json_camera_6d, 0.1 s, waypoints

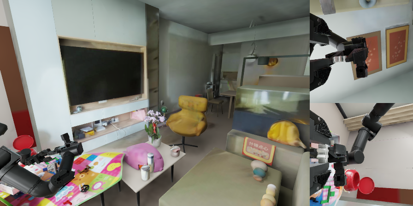R -858 400 1192, -94 19 27, 24 -16 96, 35. L -893 439 1199, 86 -32 -39, -40 -90 -16, 28. Camera 1021, 0 -97 -24
{"right": {"position": [-0.858, 0.400, 1.192], "rotation": [-0.224, -0.969, -0.101, 0.243, -0.156, 0.957], "gripper": 0.035}, "left": {"position": [-0.893, 0.439, 1.199], "rotation": [0.303, -0.295, 0.906, -0.403, -0.901, -0.158], "gripper": 0.028}}

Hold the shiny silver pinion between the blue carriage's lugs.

{"right": {"position": [-0.860, 0.398, 1.191], "rotation": [-0.219, -0.970, -0.107, 0.238, -0.160, 0.958], "gripper": 0.000}, "left": {"position": [-0.893, 0.434, 1.201], "rotation": [0.311, -0.274, 0.910, -0.415, -0.901, -0.130], "gripper": 0.027}}
